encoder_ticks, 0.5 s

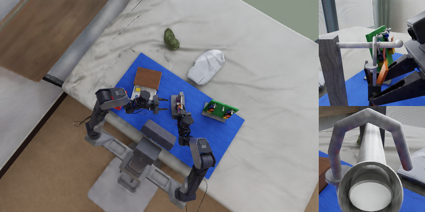R joints 40 116 -48 -60 -9 -15, 413 -31 162, 71 50 -49, 58 -82 -1, 37. L joints -33 105 -35 -65 -16 23, 366 44 204, 53 -76 -37, -82 -58 0, 49. Camera 208 -14 1204, 13 9 -99, 55 -83 -1
2499,3367,1503,1364,1947,1879,37,1669,3245,1648,1313,1866,2310,49

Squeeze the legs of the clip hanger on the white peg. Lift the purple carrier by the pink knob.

2493,3369,1504,1369,1945,1881,56,1669,3245,1648,1313,1866,2310,50
